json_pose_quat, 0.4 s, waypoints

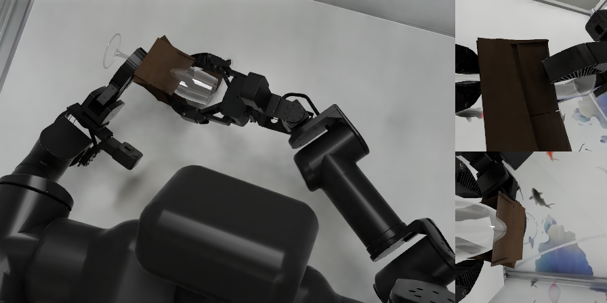R 358 179 207, 12 97 -21, 99 -12 0, 80. L 378 259 227, 78 -44 45, 47 -6 -88, 8. Camera 59 -5 1301, 17 5 -98, 27 -96 0
{"right": {"position": [0.358, 0.179, 0.207], "rotation": [0.416, -0.582, -0.515, -0.473], "gripper": 0.080}, "left": {"position": [0.378, 0.259, 0.227], "rotation": [0.493, -0.223, 0.475, -0.694], "gripper": 0.008}}

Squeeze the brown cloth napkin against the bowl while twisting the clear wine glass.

{"right": {"rotation": [0.416, -0.581, -0.515, -0.473], "gripper": 0.071}, "left": {"position": [0.378, 0.260, 0.227], "gripper": 0.000}}
